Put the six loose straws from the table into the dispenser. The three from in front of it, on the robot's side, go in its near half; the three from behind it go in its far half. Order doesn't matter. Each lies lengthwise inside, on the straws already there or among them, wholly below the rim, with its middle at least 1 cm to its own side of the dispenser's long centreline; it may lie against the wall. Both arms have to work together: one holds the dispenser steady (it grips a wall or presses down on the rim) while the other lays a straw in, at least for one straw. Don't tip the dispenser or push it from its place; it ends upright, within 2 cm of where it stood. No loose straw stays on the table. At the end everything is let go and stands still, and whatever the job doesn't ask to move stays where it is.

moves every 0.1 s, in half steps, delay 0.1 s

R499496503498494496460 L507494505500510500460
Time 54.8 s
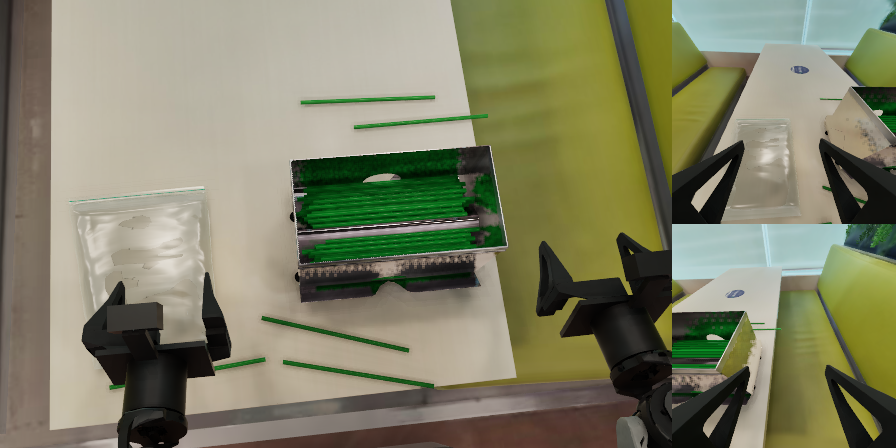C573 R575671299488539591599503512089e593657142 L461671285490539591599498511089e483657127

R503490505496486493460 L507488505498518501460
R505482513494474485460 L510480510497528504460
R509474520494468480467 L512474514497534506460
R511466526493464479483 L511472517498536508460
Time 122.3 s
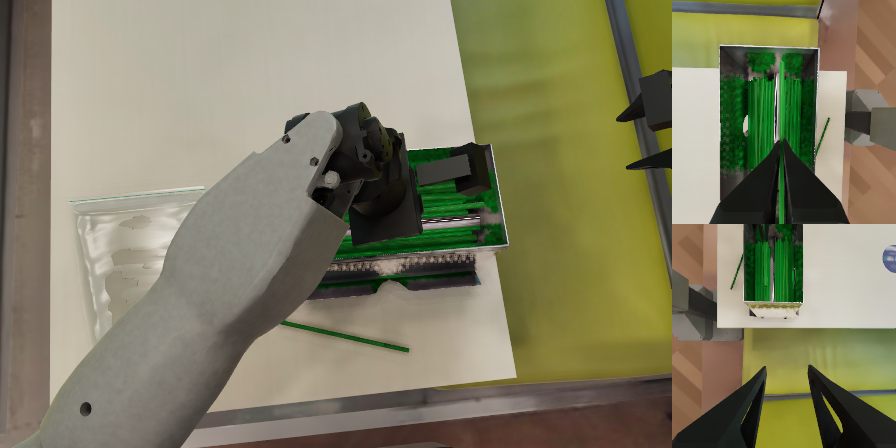C573 R581649319455589505489489599049e666616230 L526670304537593502513497401004e443650219

L497548504483500502496
L495538507490500503496
L498534505493500499496
L504530503493500499496
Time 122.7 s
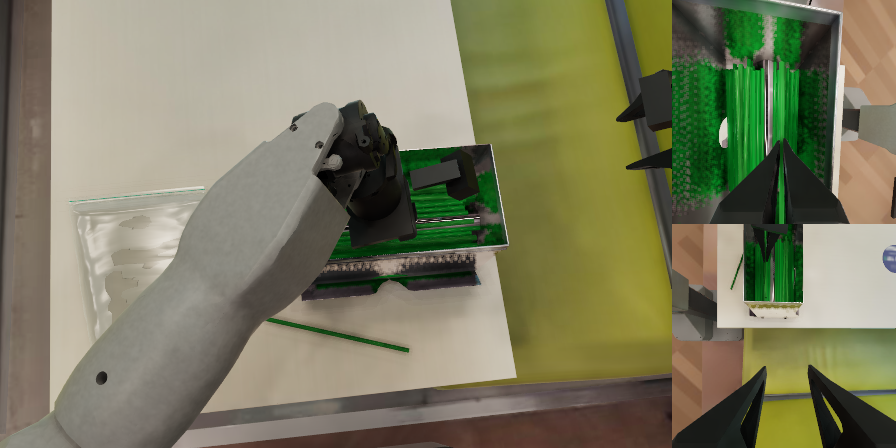C573 R581649319455589505489489599049e666616230 L526681303535593491513485402004e444649222

L506528499493500499496e496492509
L501522502e489488513
L498516501496500500496
L490510510
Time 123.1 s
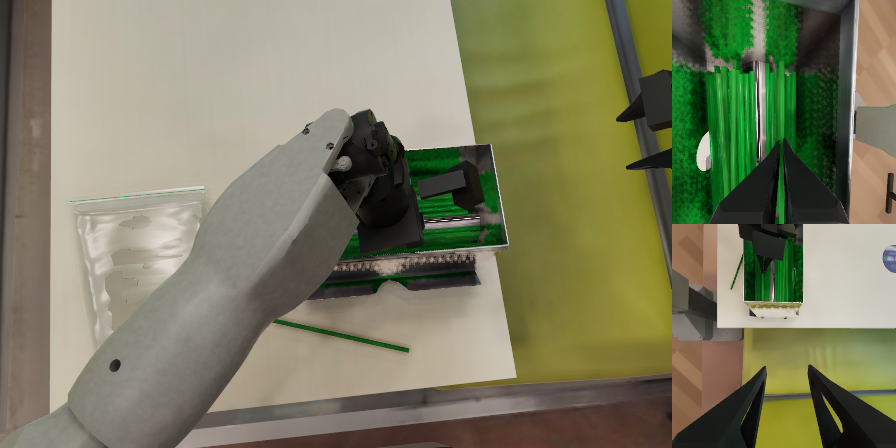C573 R581649319455589505489489599049e666616230 L529687301537592486511480403004e445649223

L493510508498498501496
L499512503
L499512503496500500496e494492510
L499508503e490490512
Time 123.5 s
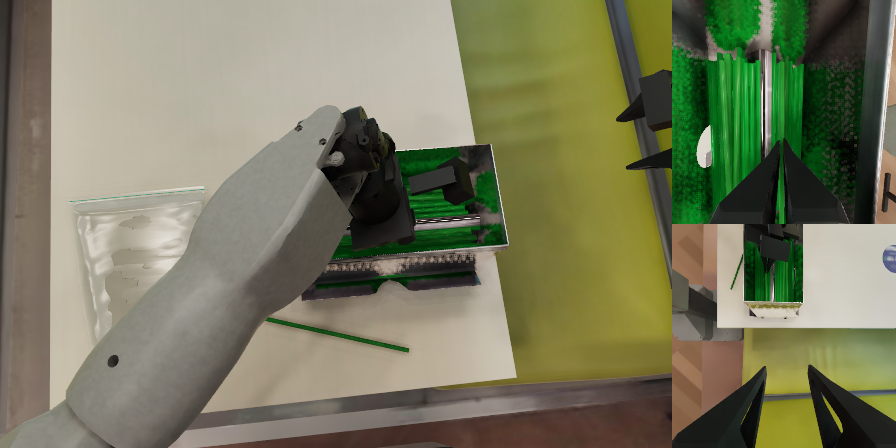C573 R581649319455589505489489599049e666616230 L527689303536592485513479403004e444649223

L497500504500500500518
L494496506501500502518
L495498503500500500514
L496496505
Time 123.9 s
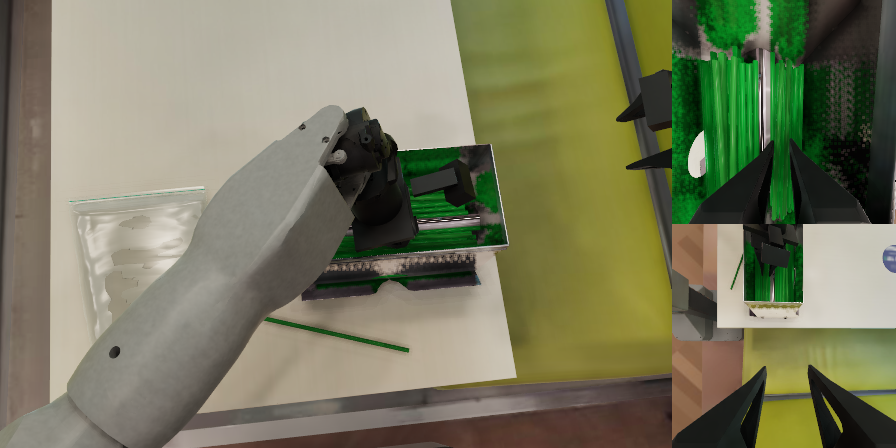C573 R581649319455589505489489599049e666616230 L528691303536592483512478403019e444648224

L498496501
hold
L496498502
L496498502
L496498502
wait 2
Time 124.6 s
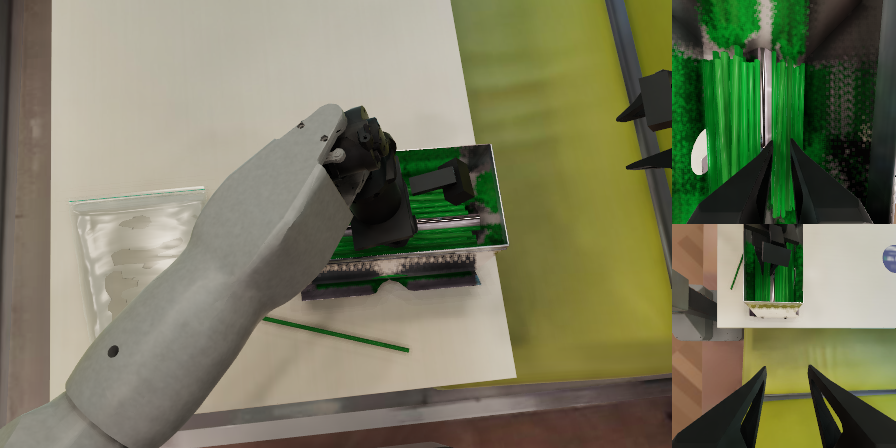C573 R581649319455589505489489599049e666616230 L527690303536592484513478403020e444648224

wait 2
L501476502509500500500
L501450502516502500500
L499410503527502499500
L497390504535502497500
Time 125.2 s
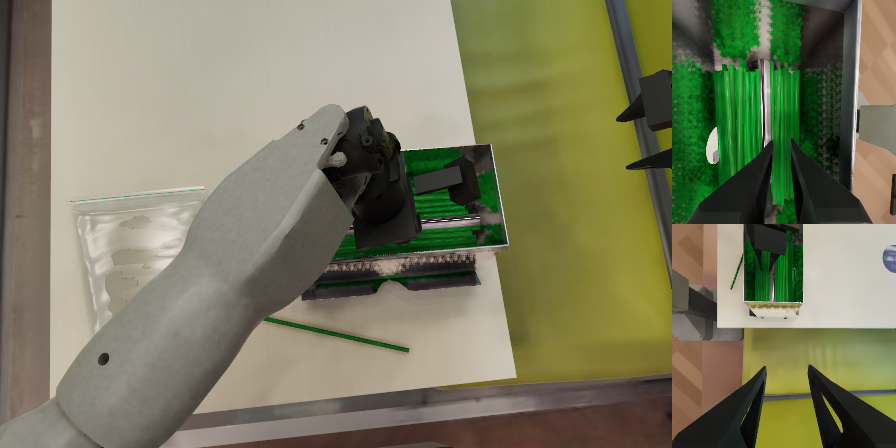C573 R581649319455589505489489599049e666616230 L528684303536593490511485402020e441647224

L496382500541504496500
L494390492540504499500
L492424464530506502500
L489454442523510501500
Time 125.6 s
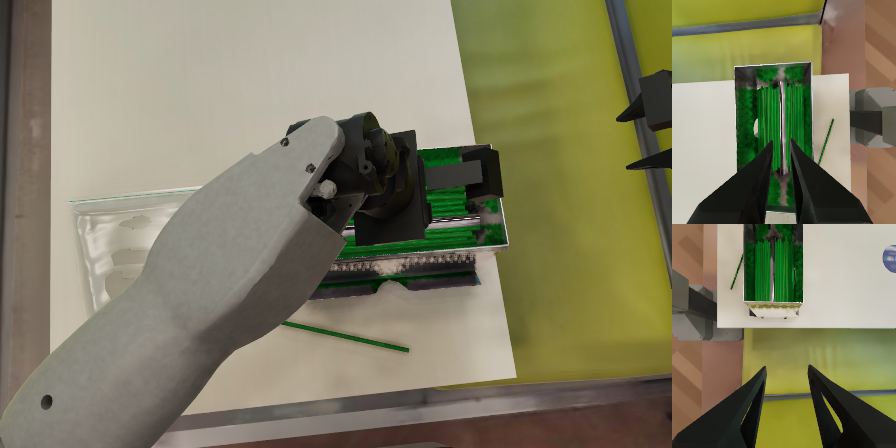C573 R581649319455589505489489599049e666616230 L527660304538591515509513401020e434645221

L491482446513508502500
L487512441503508505500
L486526440501508506500e483512452
L485532431499510507500e483516443
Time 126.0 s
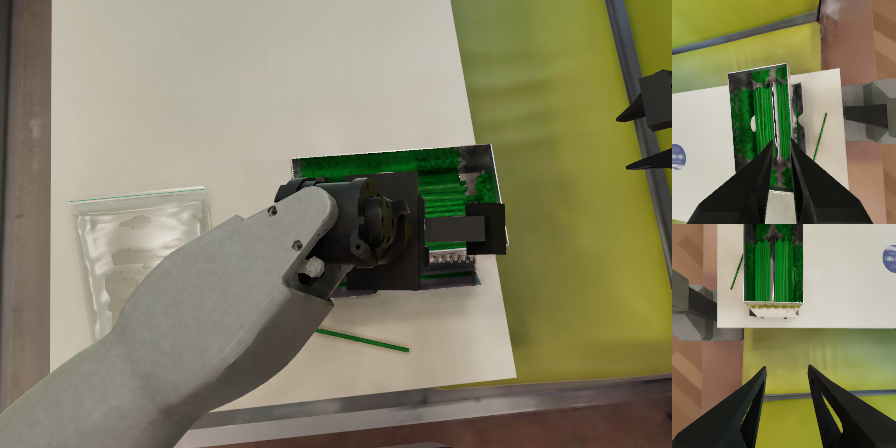C573 R581649319455589505489489599049e666616230 L525657293537590521504522402020e427644215

L496530438496508505500
L493538449497508504500
L491546450498508505500
L489554445498508505500
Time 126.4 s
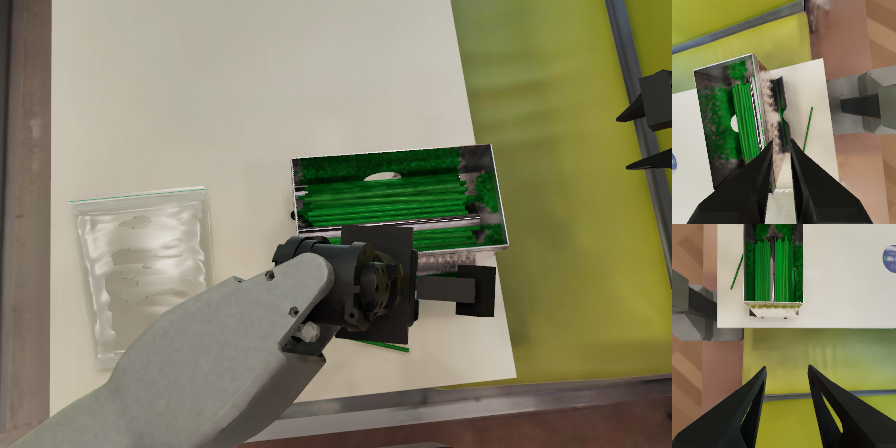C573 R581649319455589505489489599049e666616230 L523663283535592519497521402020e425646206

L492544456497508504500e499516451
L495552466496506505500e511520453
L499564473496506505500
L503572471495506503500
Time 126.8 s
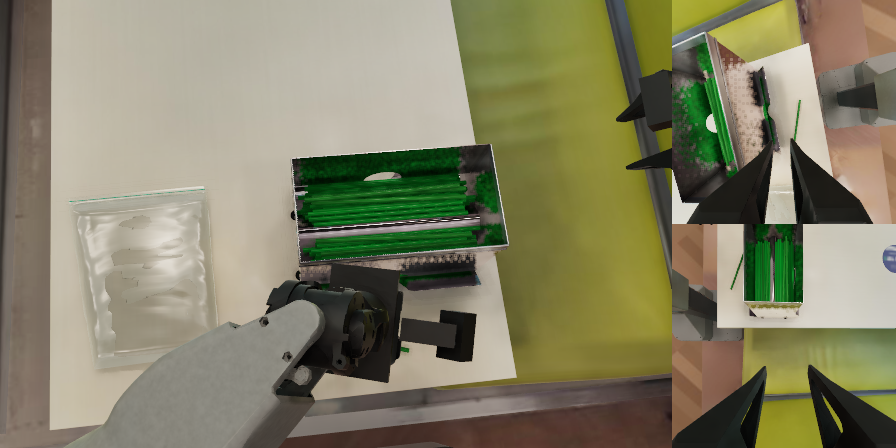C573 R581649319455589505489489599049e666616230 L520672275532593516491520402020e423648197

L499556478495504503500
L500558487495504503500
L500566500497506504500e525520475
L499576503497506504500e530522475
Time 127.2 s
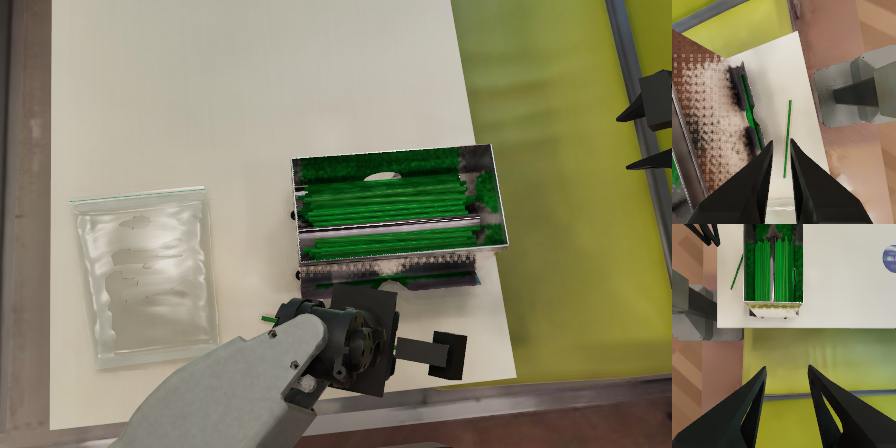C573 R581649319455589505489489599049e666616230 L520684272531594513487518402020e424650193

L508560494
L510550490494504501500
L505544497
L505536502498502501500
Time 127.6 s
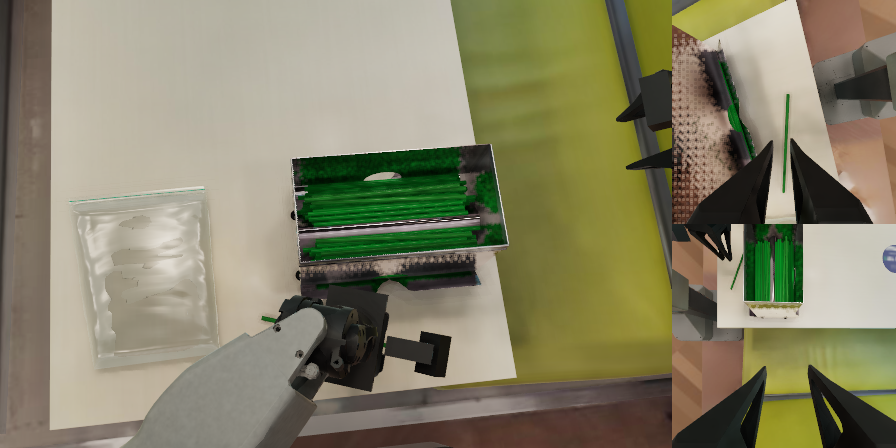C573 R581649319455589505489489599049e666616230 L519696273528595510485515402020e427653190

L505530502
L504526500498502501500
L505522497
L505520497498502501500
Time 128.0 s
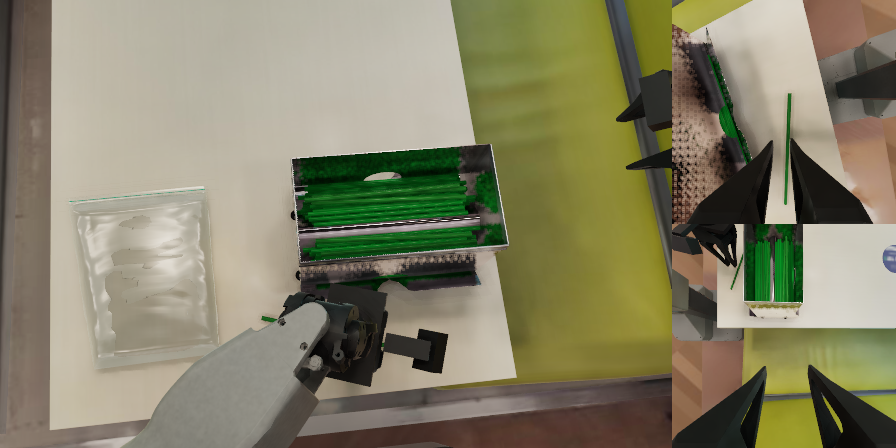C573 R581649319455589505489489599049e666616230 L519701274528596510484515402020e429654190

L506518499
L508516498
L506516499500504500500
L505512497
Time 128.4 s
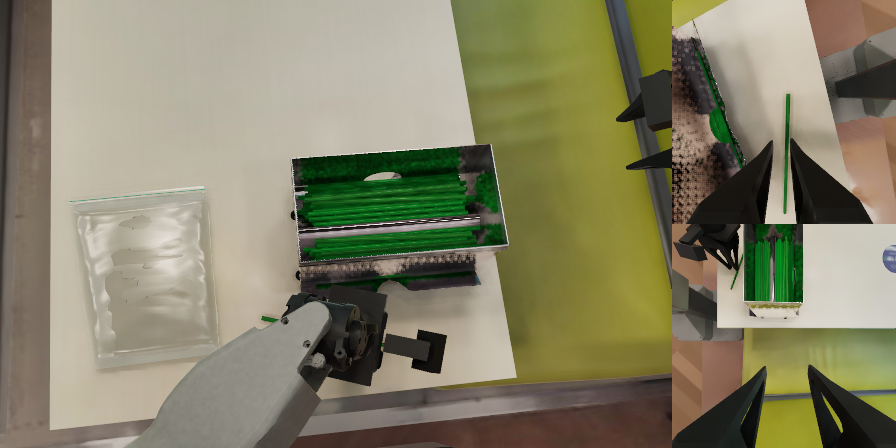C573 R581649319455589505489489599049e666616230 L519704274527596509483514403020e430654190

L505508497
L504502500
L504500500
L506500499
L504500500
hold
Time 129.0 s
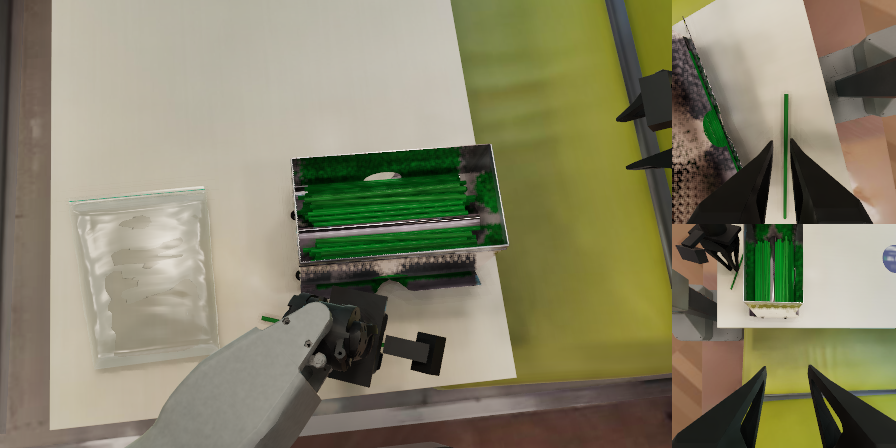C573 R581649319455589505489489599049e666616230 L519705274527596508482514403020e430654190

Le509506495
Le509504495
L504502495
hold
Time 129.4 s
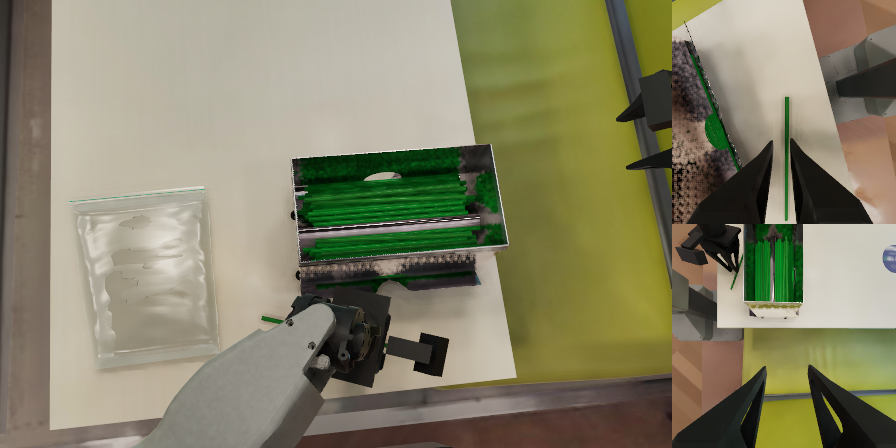C573 R581649319455589505489489599049e666616230 L520705274527596509481515403020e431655189

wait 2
L499506498
L498512496498498501500
L499514498
L502514499
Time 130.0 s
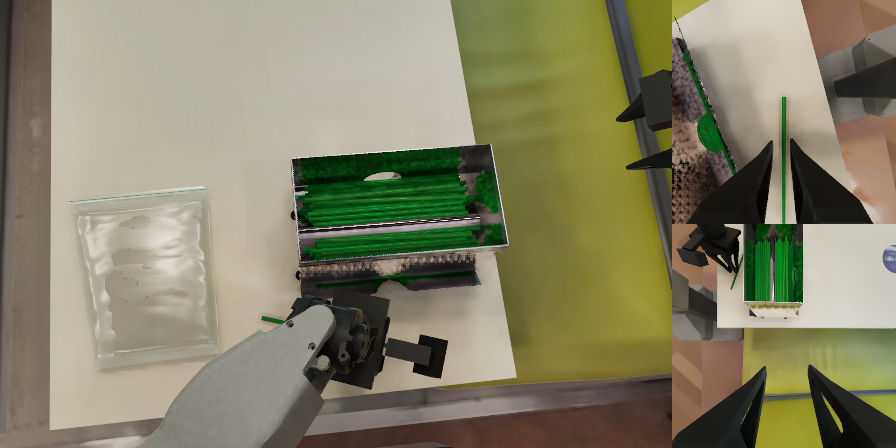C573 R581649319455589505489489599049e666616230 L520707273527596508481513403020e431655189

L502514499
L500514500
L500516500
L503514501
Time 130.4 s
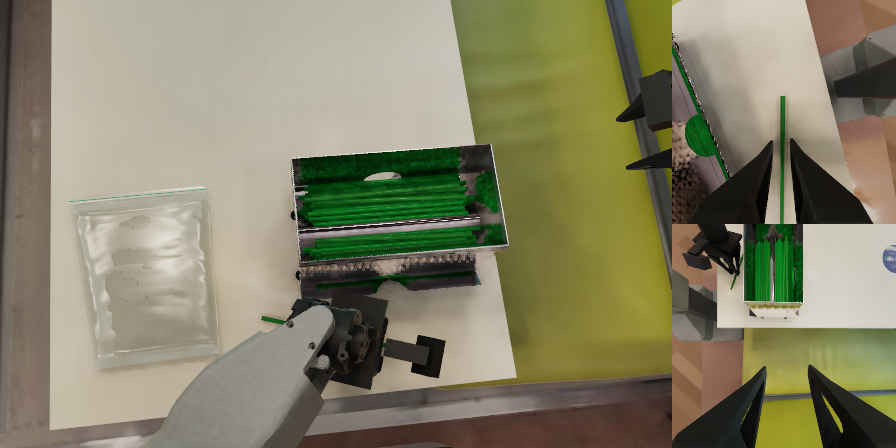C573 R581649319455589505489489599049e666616230 L520709273527596508482513403020e432655188

L503512501
L502514499
L500500500
L500500500
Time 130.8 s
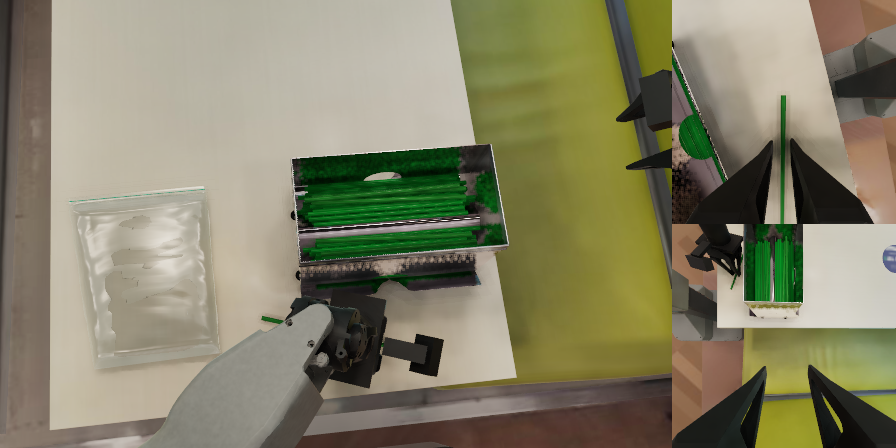C573 R581649319455589505489489599049e666616230 L520710273527596508482513402021e432656188

hold
hold
L500502500500500500479
L500502500500500500479
L499502498498500501491
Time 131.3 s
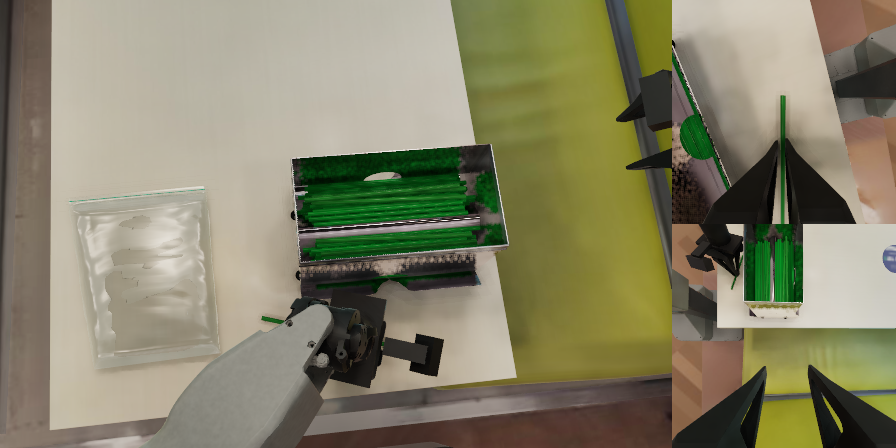C573 R581649319455589505489489599049e666616230 L520711273527596508482513403006e432656188

hold
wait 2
L500486500
L500474500
L501448497
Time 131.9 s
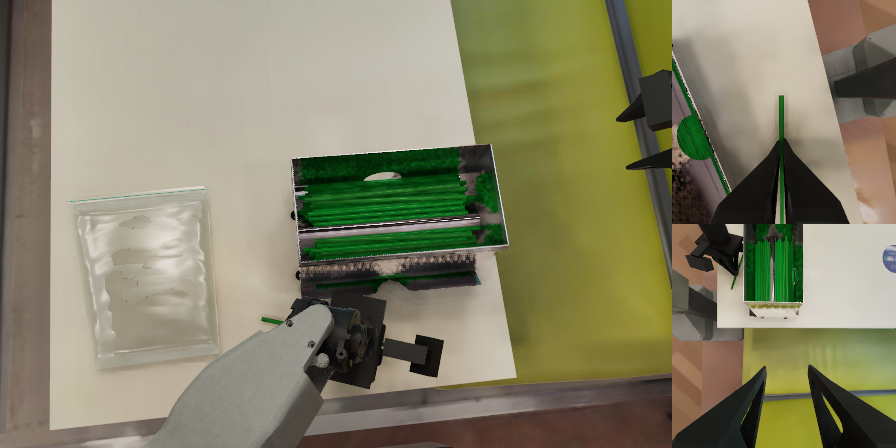C573 R581649319455589505489489599049e666616230 L520710272527596507482512402004e432655188

L502424499
L498444505
L496478509
L494498506
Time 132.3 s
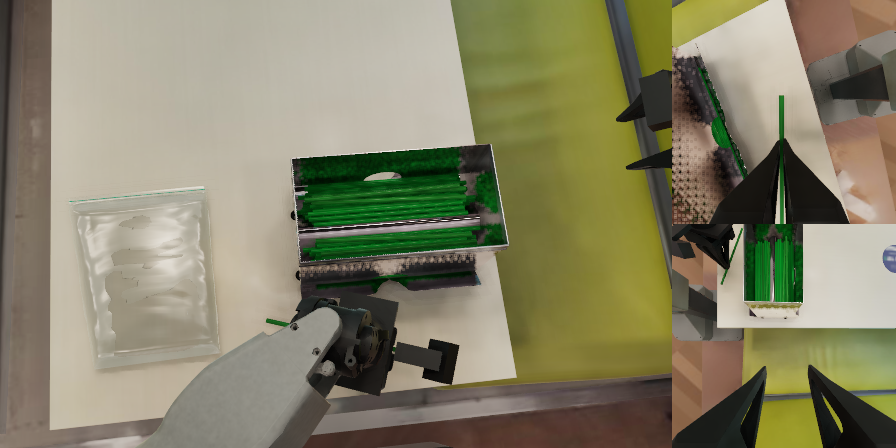C573 R581649319455589505489489599049e666616230 L522700271528596506481512403004e431654190

L496498505
L497498504
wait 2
L499472498503498496496
L500446496505496493496
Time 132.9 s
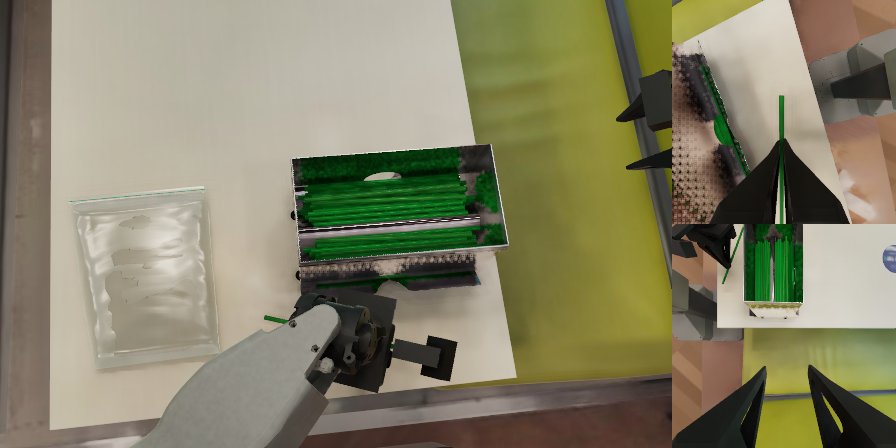C573 R581649319455589505489489599049e666616230 L521700272527596507481512403004e430654190

L499408494510492488496
L502386487508490485496
L510378493509490484496
L512378505511490483496e508504498
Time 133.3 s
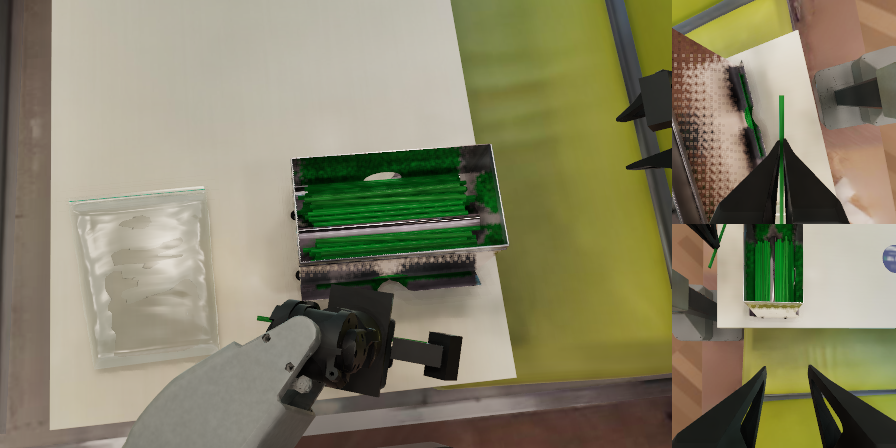C573 R581649319455589505489489599049e666616230 L520681272534593514489519402004e427653189

L524388528509490484496e529512521
L537396548509490484496
L554412571508494485496
L552420592509494486496
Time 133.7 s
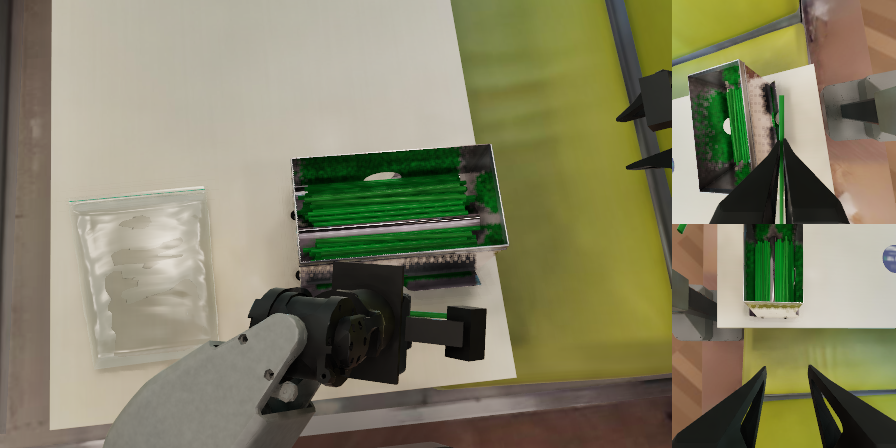C573 R581649319455589505489489599049e666616230 L525661277542588522498525403004e431654193

L546448594510492488496
L541470580509494491496
L539486568506494490496
L528494544502496492496e553514515
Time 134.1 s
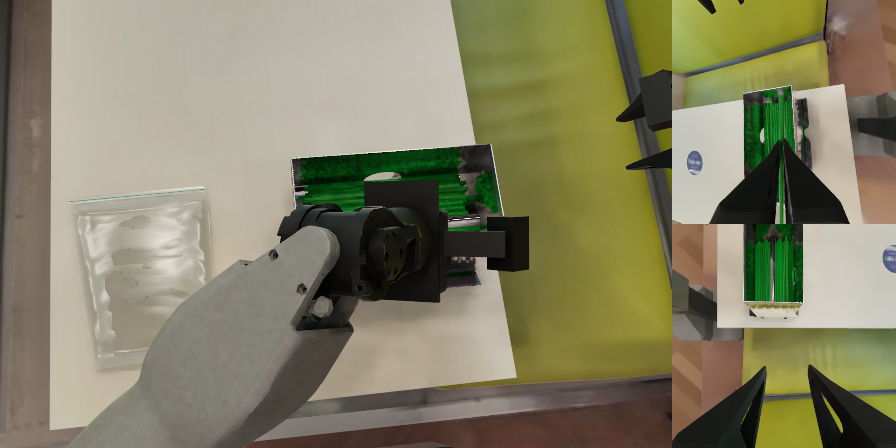C573 R581649319455589505489489599049e666616230 L532652295546583530506531405004e442655207

L524510528487498500496e546502534
L519528526471498509496
L517546527464498513496
L507546530465496512496
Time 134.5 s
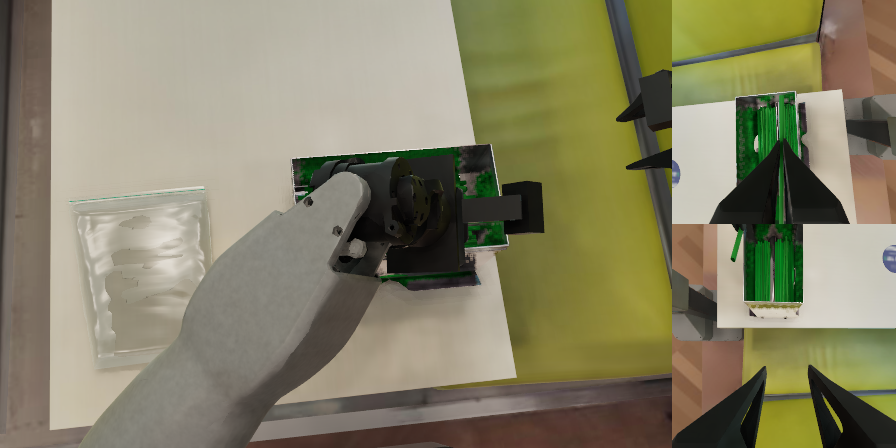C573 R581649319455589505489489599049e666616230 L536658299544588517506516402004e449655213

L504556516467498511496
L502566508468498513496
L505550502477498508496e493480533
L505548502479498507496e492476536
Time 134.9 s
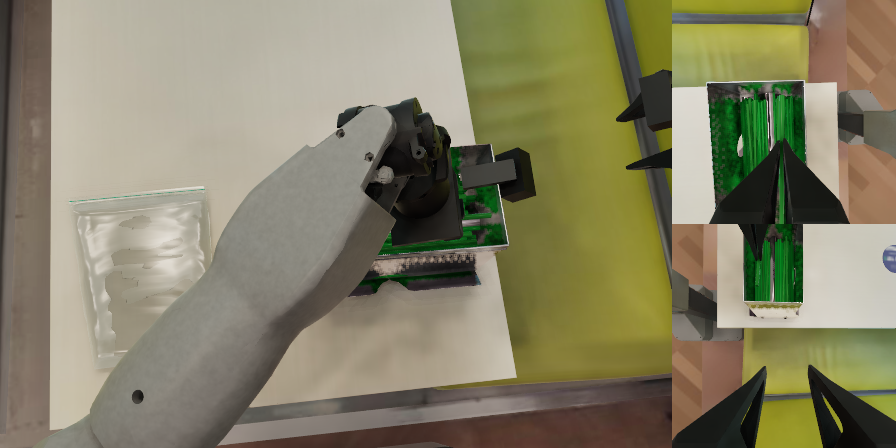C573 R581649319455589505489489599049e666616230 L536670302536593497508494401004e451651223

L501550502475500509496
L494544510478498510496
L498536510485498506496
L504530503490500503496e493484522
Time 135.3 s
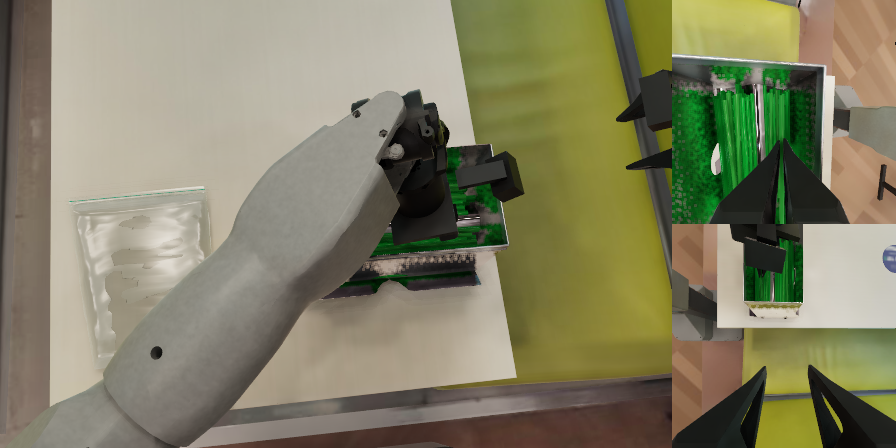C573 R581649319455589505489489599049e666616230 L535681302531594483511479403004e451648228

L510526497492500502496e489482522
L502520499492500502496
L493514508
L496514509496498502496
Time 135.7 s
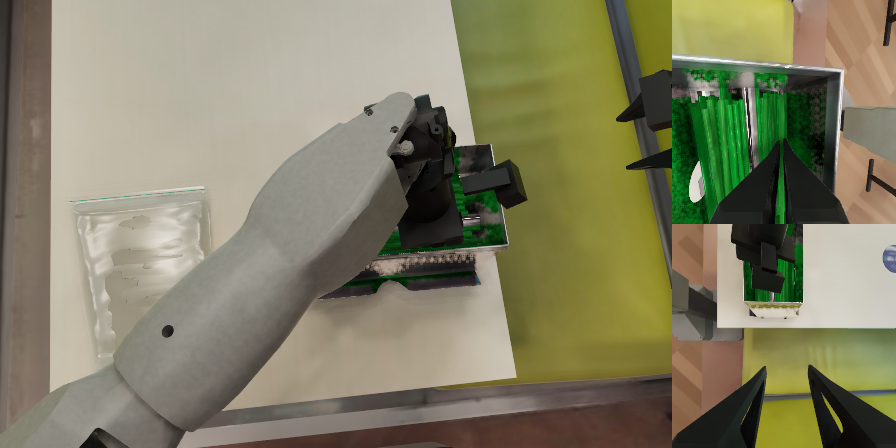C573 R581649319455589505489489599049e666616230 L538686300530592476510472404004e451646231

L501512502e491484516
L503512501496500502496e486482521
L499508503496502502496
L497506506498500501496
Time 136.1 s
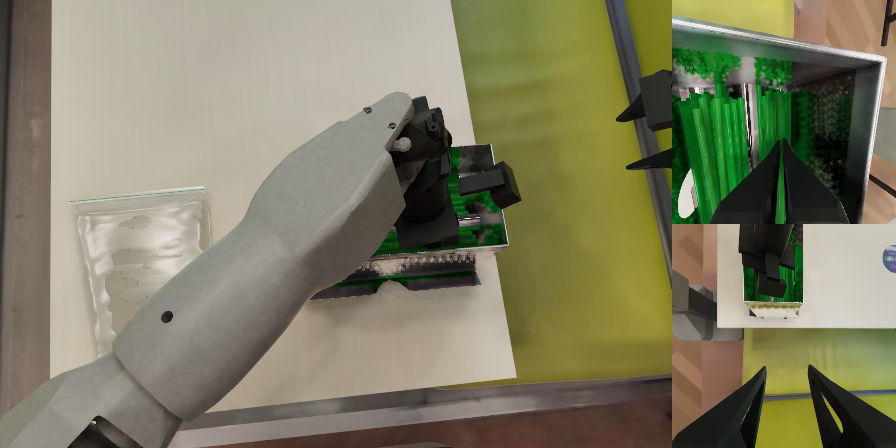C573 R581649319455589505489489599049e666616230 L538690300529592474510470405004e450644233

L498502505498498501518
L503498501500500500518e489486513
L503496501500500500514e487486514
L498494505
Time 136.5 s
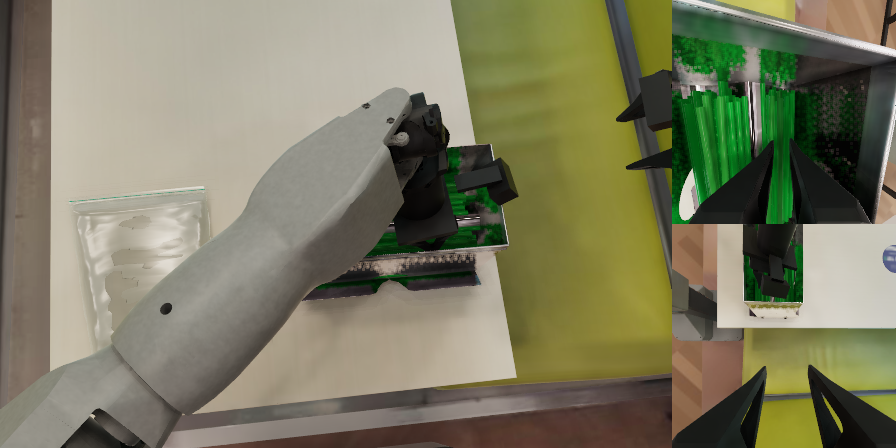C573 R581649319455589505489489599049e666616230 L538690301529592473511469406019e450643235

L497496506
L499498503
hold
hold
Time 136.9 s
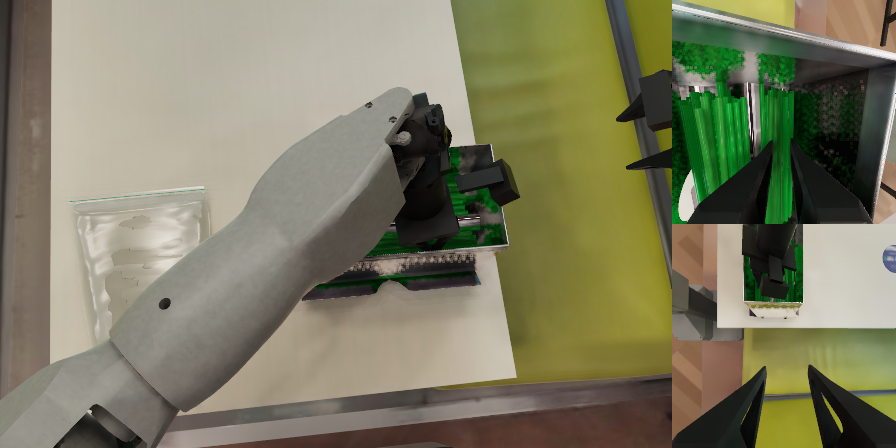C573 R581649319455589505489489599049e666616230 L538690301528592473511469406020e449642235

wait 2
L501480502505500497500
L501464502510500497500
L496426502522500495500
L496398500532500492500
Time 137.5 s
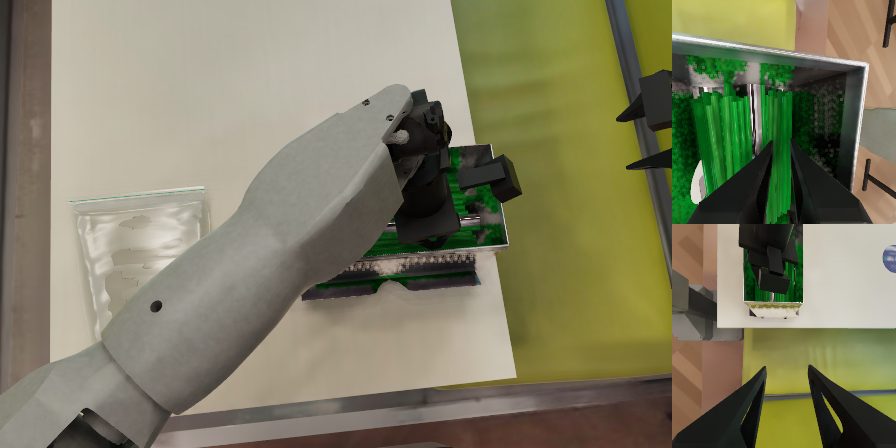C573 R581649319455589505489489599049e666616230 L537685302529593478511474404020e447642235

L476388497533500489529
L458408486528500489529
L428428484522500490517
L407436496520498491500
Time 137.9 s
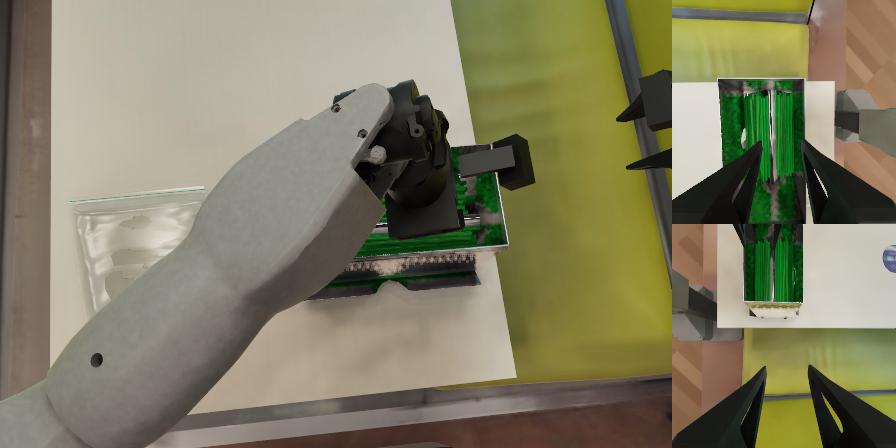C573 R581649319455589505489489599049e666616230 L532662303536593500510496401047e440643229

L398436500521498493500
L402436496521498493500e416478450
L446468488512500496500e446484468
L479496491
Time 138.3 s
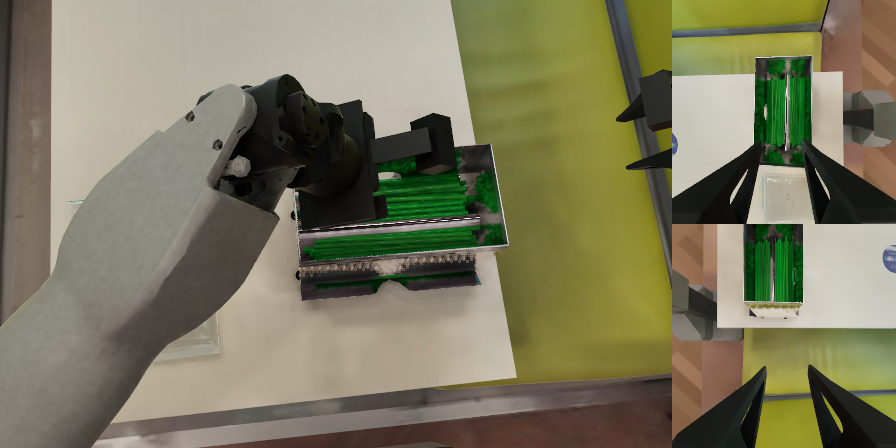C573 R581649319455589505489489599049e666616230 L513648305542590515514510401048e426641220

L506508494
L513506491
L506502494
L503502496
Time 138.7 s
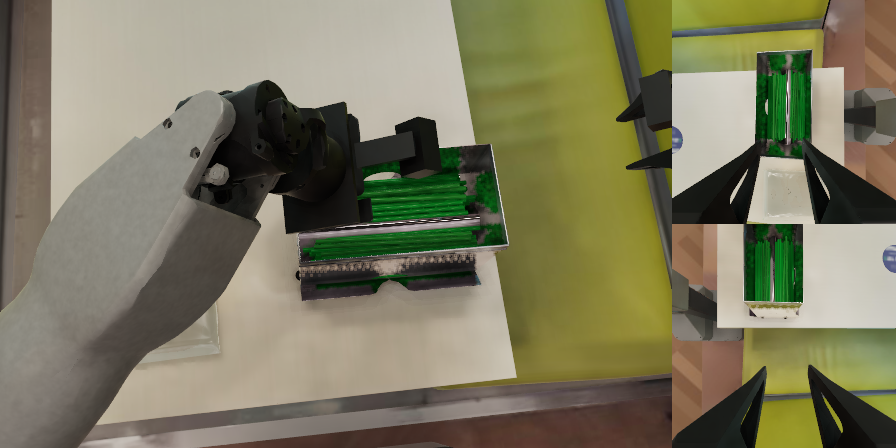C573 R581649319455589505489489599049e666616230 L511648304541590516514511402048e423640219

hold
hold
hold
hold
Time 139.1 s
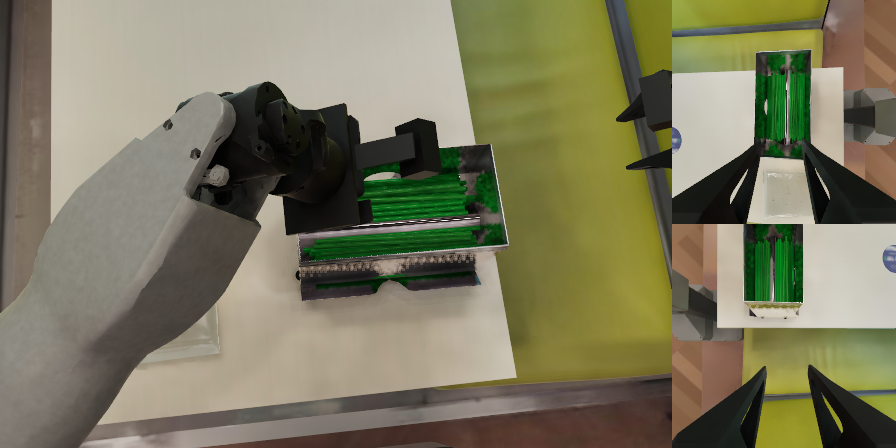C573 R581649319455589505489489599049e666616230 L511648304541590516513511402048e423640219

hold
hold
hold
hold
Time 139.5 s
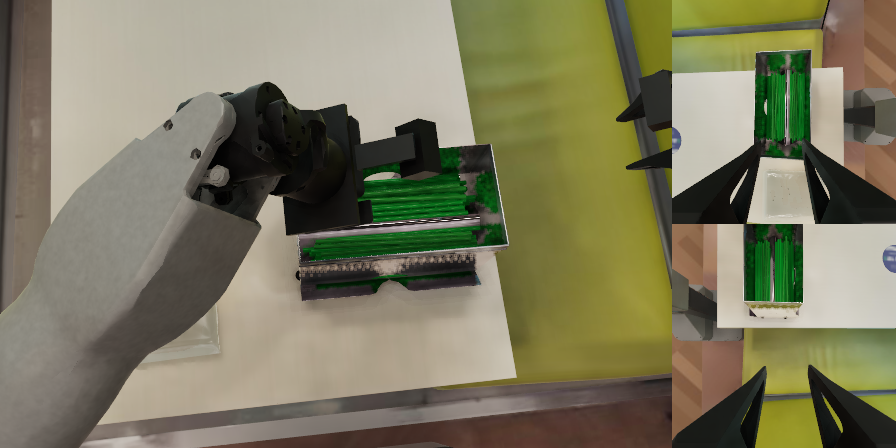C573 R581649319455589505489489599049e666616230 L511648304541590515513511401048e423640219

hold
hold
hold
hold
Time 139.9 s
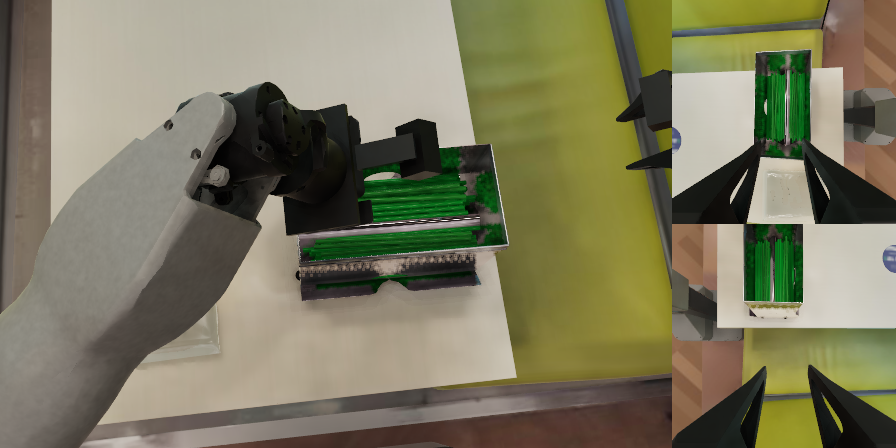C573 R581649319455589505489489599049e666616230 L511648304541590515513511401048e423640219

done
